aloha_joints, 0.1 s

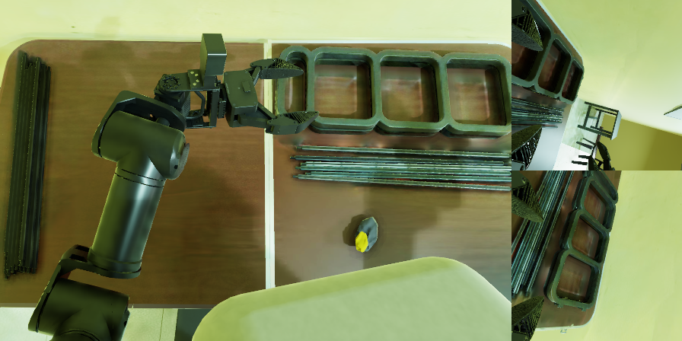R joints 3 -8 -46 -129 31 48 93, 384 -434 200, 75 34 -57, 41 -91 -2, 92. L joints -18 12 -12 -97 11 34 -61, 501 -32 193, 25 -95 -18, -93 -29 21, 92. Camera 152 49 846, 29 2 -96, 7 -100 0
[-0.312, 0.207, -0.214, -1.694, 0.187, 0.593, -1.064, 1.00, 0.050, -0.137, -0.800, -2.249, 0.533, 0.837, 1.625, 1.00]

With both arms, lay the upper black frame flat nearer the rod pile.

[-0.471, 0.207, -0.437, -1.551, 0.198, 0.563, -1.038, 1.00, 0.050, -0.137, -0.800, -2.249, 0.533, 0.837, 1.625, 1.00]
